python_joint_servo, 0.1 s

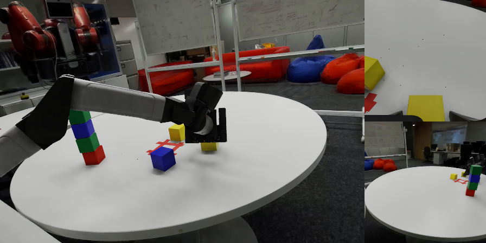R joints -31 156 132 -15 -43 -28, 610 -246 24, 84 30 -46, 33 -94 -1, 74. Camera 45 -583 328, 75 57 -32, 55 -82 -16
arm.servo_j([-0.538, 2.728, 2.302, -0.255, -0.756, -0.489])
arm.gripper.move(0.074)

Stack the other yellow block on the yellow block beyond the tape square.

arm.servo_j([-0.538, 2.728, 2.302, -0.254, -0.754, -0.488])
arm.gripper.move(0.072)
